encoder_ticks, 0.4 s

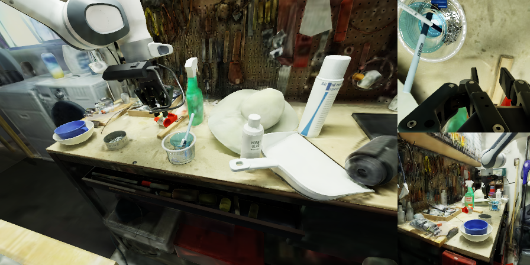R joints -20 7 -9 -122 -5 132 -21, 495 -293 128, 2 -8 -100, 12 99 -8, 33. Camera 66 -569 365, 79 27 -55, 28 -96 -8
1817,2122,1947,658,1995,3554,1812,33

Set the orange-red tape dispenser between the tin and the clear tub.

1881,2283,1980,874,2060,3461,2067,78
